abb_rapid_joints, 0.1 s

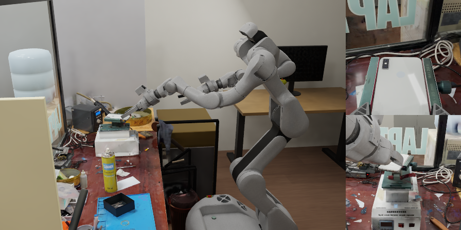R joints -129 4 9 -164 4 -17 7, 336 -263 319, 93 -1 -37, 0 -100 2, 119. L joints 16 -17 42 -70 -35 45 42, 679 -223 251, 78 -25 -57, -30 -95 0, 64. Camera 603 1721 949, -10 -93 -34, -99 11 0
T_ROB_R: MoveAbsJ [-128.5,4.2,8.6,-164.3,4.0,-16.8,6.8], vmax, fine, tool0;
T_ROB_R: g_MoveTo 118.8;
T_ROB_L: MoveAbsJ [15.9,-17.4,42.1,-70.4,-35.1,44.6,42.3], vmax, fine, tool0;
T_ROB_L: g_MoveTo 64.0;

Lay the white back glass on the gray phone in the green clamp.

T_ROB_R: g_MoveTo 118.7;
T_ROB_L: g_MoveTo 74.8;
